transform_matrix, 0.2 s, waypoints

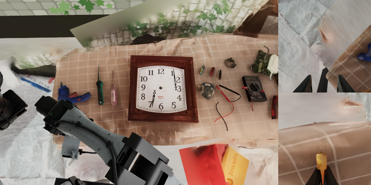R 208 247 18, 0 9 -100, -2 100 9, 6. L 212 414 168, 8 26 -96, 82 -57 -9, 31. Camera 101 16 702, 39 4 -92, 10 -99 0
right matrix: -1.000 -0.023 0.005 0.208 -0.022 0.996 0.090 0.247 -0.007 0.090 -0.996 0.018; gripper: 0.006
left matrix: 0.570 0.818 0.078 0.212 0.781 -0.568 0.259 0.414 0.256 -0.087 -0.963 0.168; gripper: 0.031

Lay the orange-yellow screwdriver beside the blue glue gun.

right matrix: -1.000 -0.025 0.002 0.207 -0.024 0.996 0.090 0.247 -0.004 0.089 -0.996 0.018; gripper: 0.000
left matrix: 0.569 0.819 0.077 0.212 0.781 -0.568 0.258 0.414 0.256 -0.087 -0.963 0.168; gripper: 0.032
